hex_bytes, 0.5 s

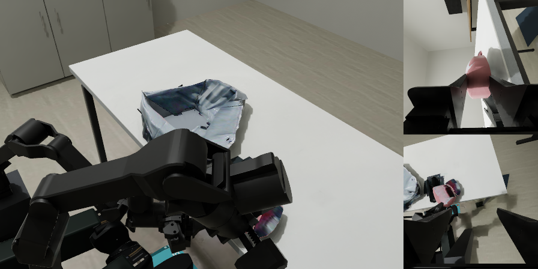R 74 506 358, 41 86 32, 46 11 -88, 86. L 36 677 526, 100 3 -1, -3 100 9, 30. Camera 742, 0 64 77, 100 0 0

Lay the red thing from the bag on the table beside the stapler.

7FD8207EB80C7F078D000836885822800800800FFF
